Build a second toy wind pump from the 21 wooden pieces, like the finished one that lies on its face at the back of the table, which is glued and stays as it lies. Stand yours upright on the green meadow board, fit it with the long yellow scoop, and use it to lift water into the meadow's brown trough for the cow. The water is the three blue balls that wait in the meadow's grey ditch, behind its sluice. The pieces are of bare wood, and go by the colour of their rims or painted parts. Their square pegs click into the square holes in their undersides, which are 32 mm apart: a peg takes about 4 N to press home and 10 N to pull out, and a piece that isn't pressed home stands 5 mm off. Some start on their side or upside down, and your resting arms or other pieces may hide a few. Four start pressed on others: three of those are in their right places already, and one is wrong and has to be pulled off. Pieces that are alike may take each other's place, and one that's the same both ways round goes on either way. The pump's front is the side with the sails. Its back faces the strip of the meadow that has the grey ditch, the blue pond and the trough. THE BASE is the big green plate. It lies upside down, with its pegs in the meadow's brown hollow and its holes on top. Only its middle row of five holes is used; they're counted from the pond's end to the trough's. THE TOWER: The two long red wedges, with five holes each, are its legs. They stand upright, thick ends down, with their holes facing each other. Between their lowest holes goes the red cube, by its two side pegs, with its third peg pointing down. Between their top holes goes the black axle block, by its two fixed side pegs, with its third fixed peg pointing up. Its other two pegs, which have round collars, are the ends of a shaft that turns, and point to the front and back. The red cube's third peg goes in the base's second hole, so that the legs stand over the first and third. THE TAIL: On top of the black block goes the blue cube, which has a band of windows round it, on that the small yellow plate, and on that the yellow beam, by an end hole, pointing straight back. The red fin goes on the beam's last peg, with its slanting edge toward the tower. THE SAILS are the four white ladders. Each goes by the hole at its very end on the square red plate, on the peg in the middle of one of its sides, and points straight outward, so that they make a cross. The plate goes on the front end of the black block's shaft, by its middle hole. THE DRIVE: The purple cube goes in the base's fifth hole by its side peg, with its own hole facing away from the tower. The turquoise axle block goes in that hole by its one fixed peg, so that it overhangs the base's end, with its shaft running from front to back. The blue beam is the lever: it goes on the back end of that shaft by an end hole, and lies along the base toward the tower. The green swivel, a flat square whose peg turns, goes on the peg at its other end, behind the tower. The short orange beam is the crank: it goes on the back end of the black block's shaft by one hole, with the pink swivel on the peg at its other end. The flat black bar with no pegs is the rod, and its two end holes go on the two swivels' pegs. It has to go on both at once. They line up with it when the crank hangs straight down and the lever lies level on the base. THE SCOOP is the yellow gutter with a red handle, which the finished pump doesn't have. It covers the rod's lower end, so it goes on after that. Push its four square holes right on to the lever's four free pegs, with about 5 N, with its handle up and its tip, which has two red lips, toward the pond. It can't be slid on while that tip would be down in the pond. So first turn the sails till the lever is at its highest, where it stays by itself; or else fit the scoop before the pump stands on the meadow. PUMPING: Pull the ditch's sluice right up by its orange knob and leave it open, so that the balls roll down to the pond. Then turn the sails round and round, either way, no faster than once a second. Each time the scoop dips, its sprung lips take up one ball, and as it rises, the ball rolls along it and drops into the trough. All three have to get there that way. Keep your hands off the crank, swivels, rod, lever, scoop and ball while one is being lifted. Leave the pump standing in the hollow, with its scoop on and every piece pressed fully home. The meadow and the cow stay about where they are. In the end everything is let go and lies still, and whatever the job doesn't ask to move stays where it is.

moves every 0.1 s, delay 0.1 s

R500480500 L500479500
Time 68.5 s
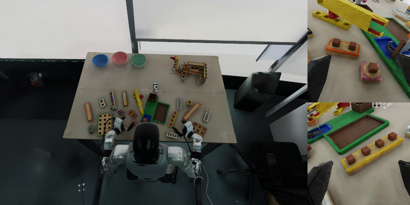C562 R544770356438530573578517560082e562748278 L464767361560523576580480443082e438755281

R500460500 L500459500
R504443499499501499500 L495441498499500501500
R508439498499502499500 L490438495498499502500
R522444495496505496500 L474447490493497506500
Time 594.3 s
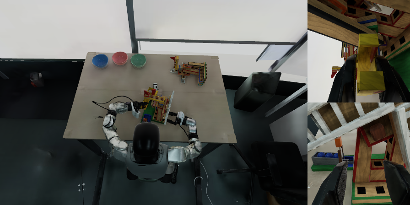C562 R523759364404499530530502595044e564745307 L496751381596515524492595471019e441730335

R495499499
R495499499
R495499499
R496498500
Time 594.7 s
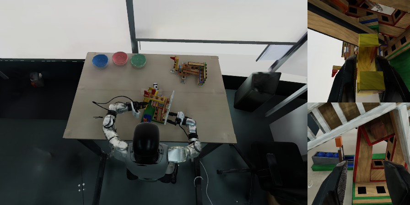C562 R523759364404499529529502596044e564745307 L496750381596514524493596471019e440730335

R497498500
R498499500
hold
hold
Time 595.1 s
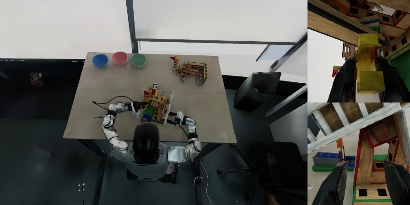C562 R522759364404499528528501596044e563745308 L496750381596514524493596471019e440730335

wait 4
R494500502
R488500504
R485500505500500499500
R490500503
R492500502
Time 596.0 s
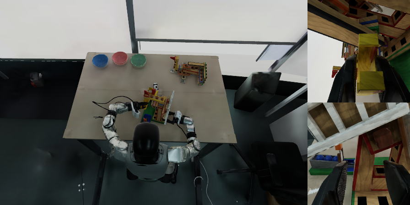C562 R518758366404500528528501596044e562746309 L496750381596514524493596471019e440730335

R492500502
R494500501
R494500501
R494500501
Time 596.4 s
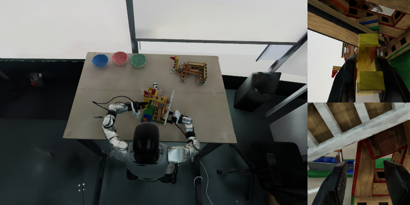C562 R516759366404500528528501596044e562746309 L496750381596514524493596471019e440730335

R492500501
R492500501
R494499501
R497499501
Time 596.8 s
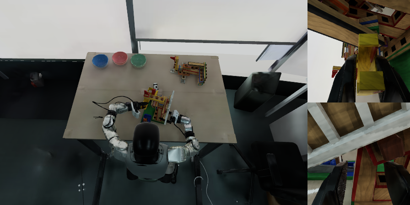C562 R514759367404500528528501596044e561746310 L496750381596514524493596471019e440730335

R499499500500500500460
R499500500500500500460
R499500500500500500469
R500500500500499500475
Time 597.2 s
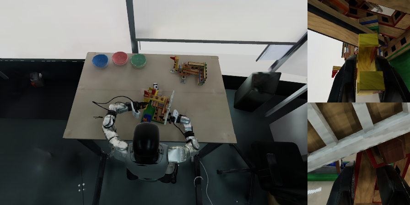C562 R514759367404500528528501596025e561746310 L496750381596514524493596471019e440730335

R500500500500499500475
R500500500500500500475
hold
hold
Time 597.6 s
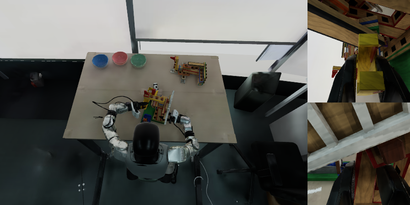C562 R514759367404500528528501596025e561746310 L496750381596514524493596471019e440730335

hold
hold
L502502498
L504503496
L505503495
